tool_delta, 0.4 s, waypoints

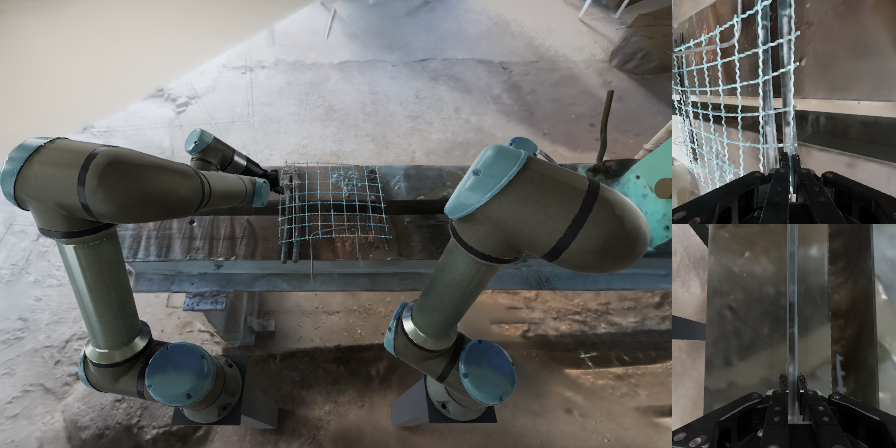R 407 928 603, -13 99 0, -2 0 100, 12. L -183 916 714, 58 81 11, -81 58 4, 4. Camera 968, 0 84 54, 100 0 0

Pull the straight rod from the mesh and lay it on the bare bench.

R496499520499501500489 L500500500500500500496
